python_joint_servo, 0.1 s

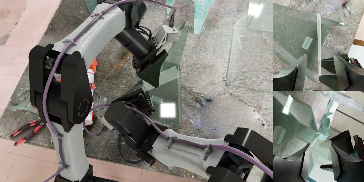R joints 65 105 52 20 40 -83, 306 108 120, 85 31 -42, 28 40 87, 40. L joints -10 117 102 -76 42 52, 341 72 141, -13 -66 -74, -85 -31 43, 53. Camera 0 3 709, 44 18 -88, 20 -97 -10
right.servo_j([1.140, 1.837, 0.912, 0.347, 0.695, -1.451])
right.gripper.move(0.040)
left.servo_j([-0.179, 2.034, 1.774, -1.331, 0.739, 0.906])
left.gripper.move(0.053)

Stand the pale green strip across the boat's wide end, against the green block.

right.gripper.move(0.027)
left.servo_j([-0.180, 2.010, 1.772, -1.303, 0.732, 0.882])
